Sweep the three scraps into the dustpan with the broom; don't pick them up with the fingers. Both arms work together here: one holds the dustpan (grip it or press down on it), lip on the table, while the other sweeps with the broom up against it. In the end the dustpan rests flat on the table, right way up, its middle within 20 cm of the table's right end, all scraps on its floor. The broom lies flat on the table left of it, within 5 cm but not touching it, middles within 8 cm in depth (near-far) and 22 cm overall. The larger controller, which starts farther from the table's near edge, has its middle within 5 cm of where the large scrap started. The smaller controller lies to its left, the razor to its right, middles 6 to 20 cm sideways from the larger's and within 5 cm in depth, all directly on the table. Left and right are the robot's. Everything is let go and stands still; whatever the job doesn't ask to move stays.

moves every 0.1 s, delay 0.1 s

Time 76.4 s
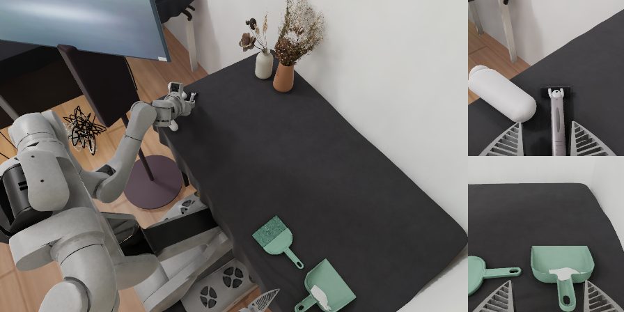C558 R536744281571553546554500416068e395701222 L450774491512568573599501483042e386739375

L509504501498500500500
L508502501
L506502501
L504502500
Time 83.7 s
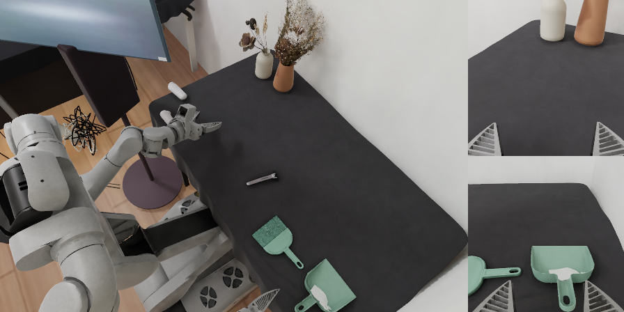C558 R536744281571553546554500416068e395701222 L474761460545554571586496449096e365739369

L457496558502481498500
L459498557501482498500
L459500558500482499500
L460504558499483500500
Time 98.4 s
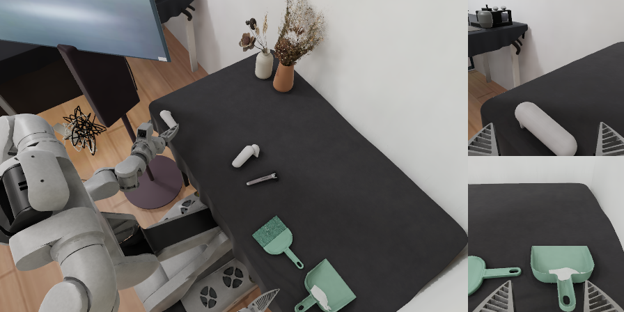C558 R536744281571553546554500416068e395701222 L430762452518539590598500481104e338723340

L506516519495498500507
L507520522494498501500
L508520524494498501500
L510521524494498500500e523517520
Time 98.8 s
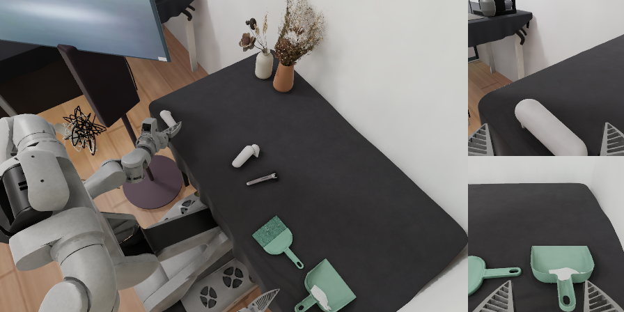C558 R536744281571553546554500416068e395701222 L431769461514546588599501484112e345728343

L509516518495498500500e517514520
L507509513497499501500
L504504506
L502502502
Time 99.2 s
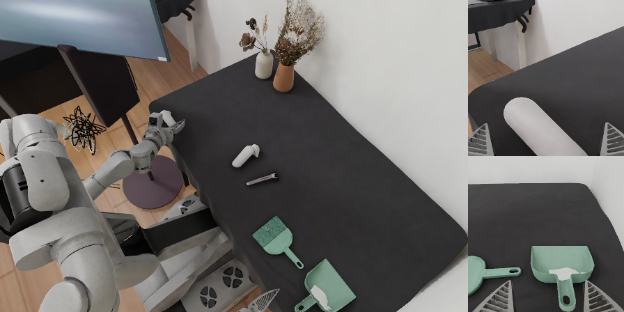C558 R536744281571553546554500416068e395701222 L433774467512550586599500486112e351732348

hold
L501502500
L500502500
hold
hold
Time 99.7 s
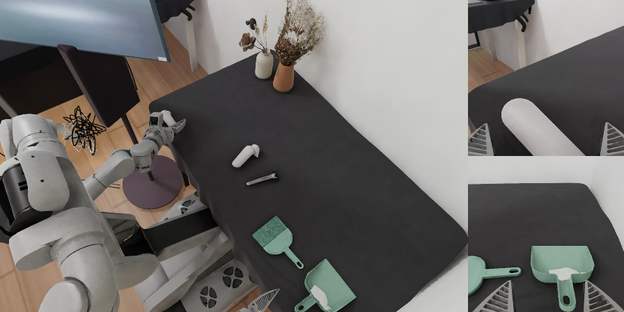C558 R536744281571553546554500416068e395701222 L433774467512550586599500486112e351732349

hold
hold
L500500500500500500460
L500500500500500500460
L500500500500500500460
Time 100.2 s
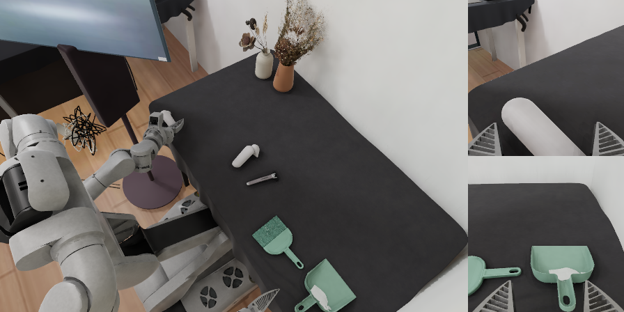C558 R536744281571553546554500416068e395701222 L433774467512550586599500486069e351732349

L500500500500500500460
L501500500500500500460
L501500499500500500460
L500500500500500499465
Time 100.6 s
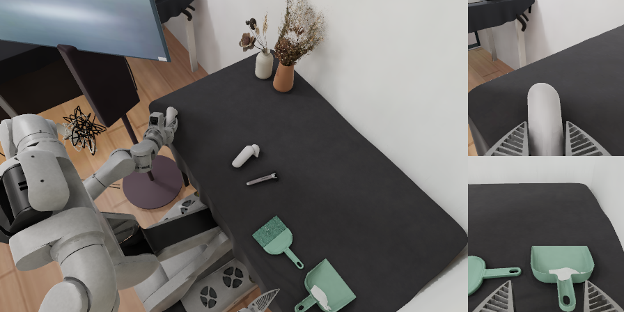C558 R536744281571553546554500416069e395701222 L433774467512550586599500486035e351732349

L500500500500500499465
L500500500500500500465
hold
hold
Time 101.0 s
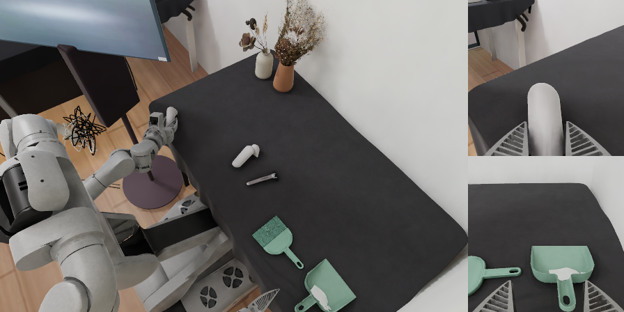C558 R536744281571553546554500416069e395701222 L433774467512550586599500486035e351732349

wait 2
L501497499
L502493499501501500490
L506482499
L508473498502503500490
L515468496503506499490
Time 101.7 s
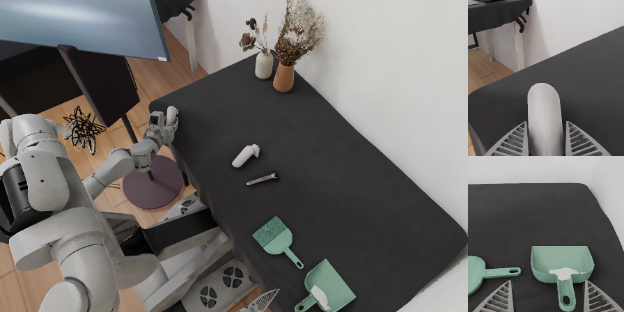C558 R536744281571553546554500416069e395701222 L435770466513550586599500485035e351732349

L520469494503508499490
L535481489502514500490
L547490485501518500490
L558498480501523500490
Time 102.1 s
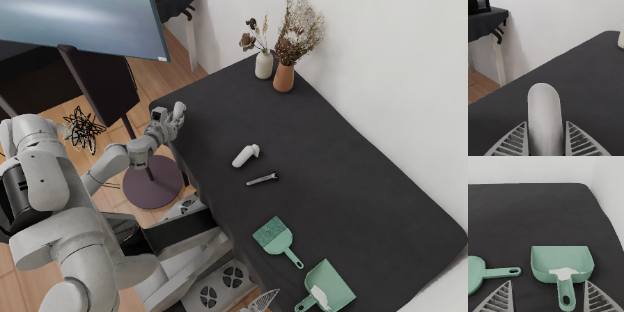C558 R536744281571553546554500416069e395701222 L449761461529548583594500467035e349733355

L563502478501525499490
L564505477501526500490
L563506479501525500490
L562505480501525500490
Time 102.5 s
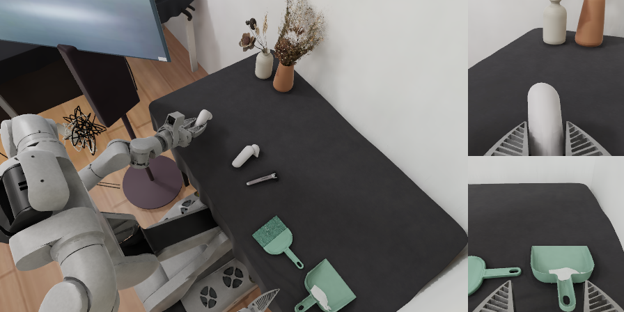C558 R536744281571553546554500416069e395701222 L471763453554547570580499439035e348734366

L561505480501524500490
L549507485501519501490e515502533
L539509489500514501490e517502525
L525513494499507501490
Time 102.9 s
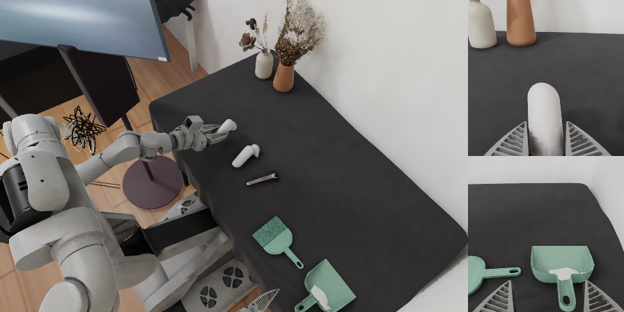C558 R536744281571553546554500416069e395701222 L493767445571548551558500419035e351735380

L516515496499503501490
L510512497
L507507499500500501490
L504502501
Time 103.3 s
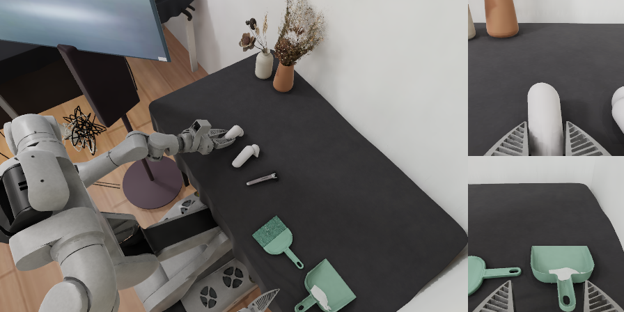C558 R536744281571553546554500416069e395701222 L498773443573550547554499416035e355735383

L502499501
L501499501
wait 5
L500499501500500499535
L500499501500500499535
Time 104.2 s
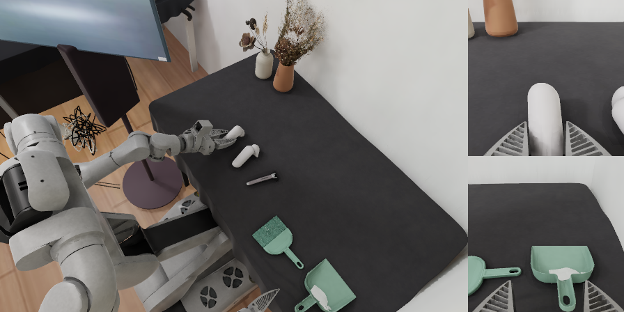C558 R536744281571553546554500416069e395701222 L499773443572550547555500416037e356736383

L500500500500500500532
L499501500500500500508
hold
hold
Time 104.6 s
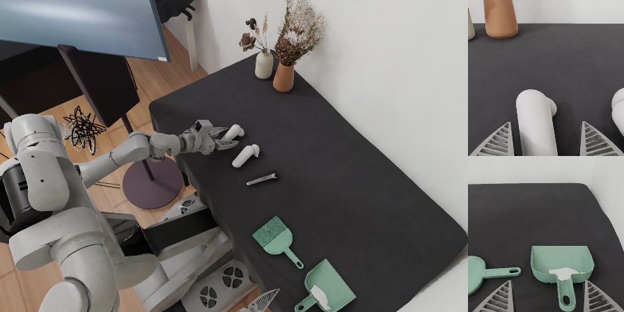C558 R536744281571553546554500416069e395701222 L499773443573550547555500416068e356736383

hold
L499498500
L498496499
L495487497501501499500
L492481495501500498500
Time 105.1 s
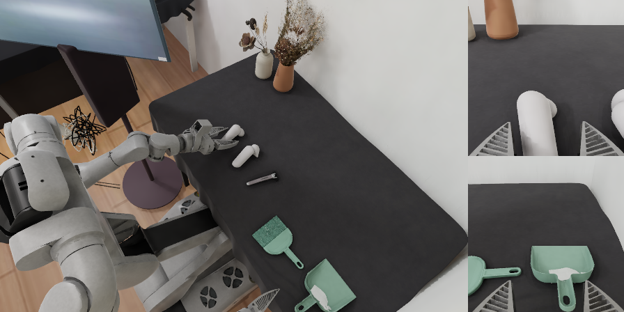C558 R536744281571553546554500416069e395701222 L498770443573549548555500416068e354735382

L488473490502500497500
L483468488502500496500
L476462484503500495500
L470460481504500494500
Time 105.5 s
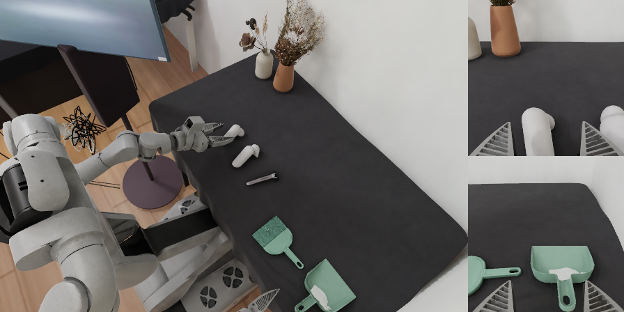C558 R536744281571553546554500416069e395701222 L494759440575544549555500416068e349734380

L474468483504500494500
L480479487503500496500
L489491493
L496497497
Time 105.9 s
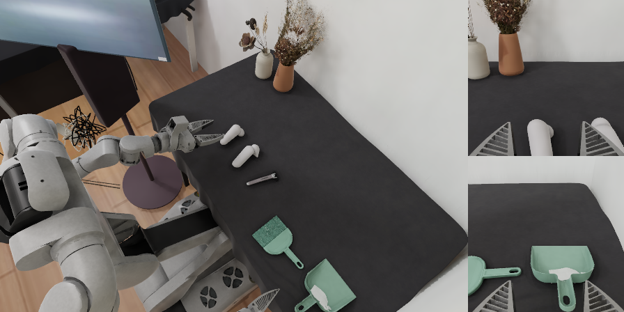C558 R536744281571553546554500416069e395701222 L485748434578536551554500416068e337729375

hold
hold
hold
hold
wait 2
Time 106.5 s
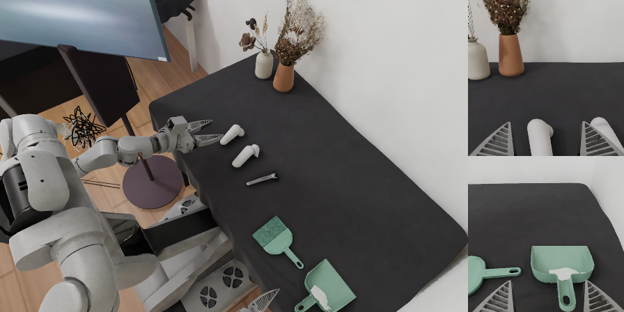C558 R536744281571553546554500416069e395701222 L485748434578536551554500416068e336728374

hold
hold
hold
hold
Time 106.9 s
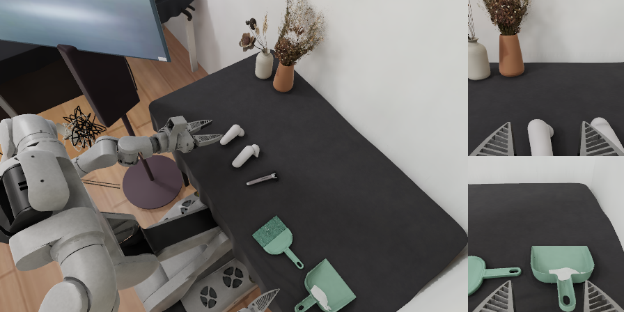C558 R536744281571553546554500416069e395701222 L484748434578536551555500416068e336728374

hold
hold
hold
hold
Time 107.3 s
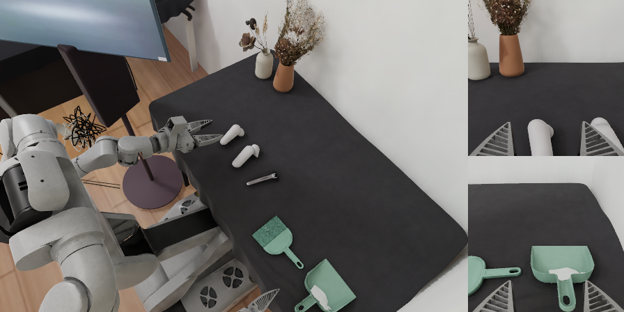C558 R536744281571553546554500416069e395701222 L484748434578536551555500416068e336728374

hold
hold
hold
hold
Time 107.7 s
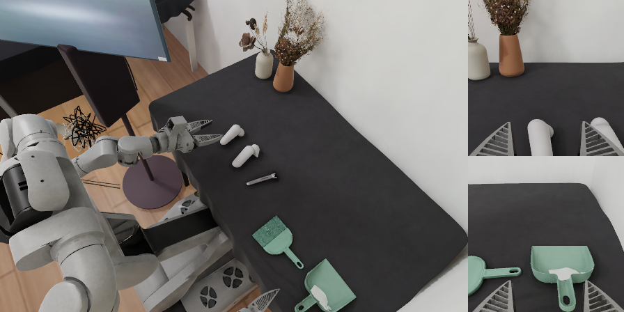C558 R536744281571553546554500416069e395701222 L484748434578536551555500416068e336728374

done
